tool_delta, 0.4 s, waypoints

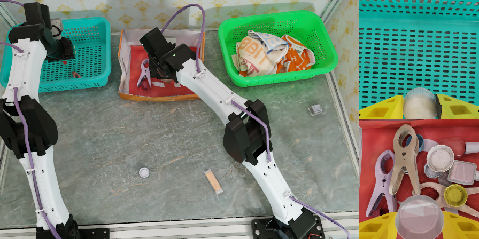R -58 760 507, -14 85 51, 99 13 5, 40. L -397 757 569, -8 89 45, 98 -1 19, 30. Camera 858, -1 92 39, 100 1 0

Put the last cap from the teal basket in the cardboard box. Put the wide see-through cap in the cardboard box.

R493504540497501493493 L516537437501502502493
